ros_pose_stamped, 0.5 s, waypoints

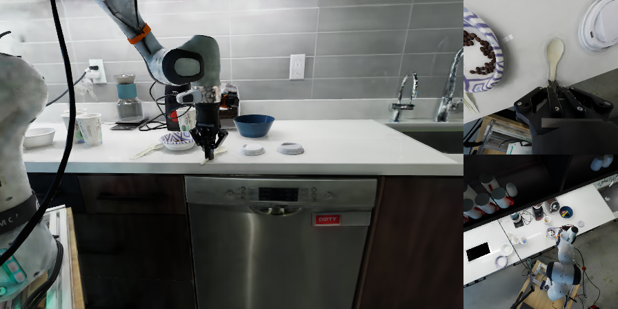R 494 122 13, -2 -1 -100, 48 -88 0, 10. Camera 141 -564 297, 51 79 -34, 84 -55 -3
pose: {position: {x: 0.4945, y: 0.1220, z: 0.0132}, orientation: {x: 0.968, y: 0.249, z: -0.012, w: 0.001}}
gripper: {position: 0.0101}

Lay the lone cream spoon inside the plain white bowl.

pose: {position: {x: 0.4874, y: 0.1409, z: 0.0733}, orientation: {x: 0.956, y: 0.294, z: -0.001, w: 0.003}}
gripper: {position: 0.0000}
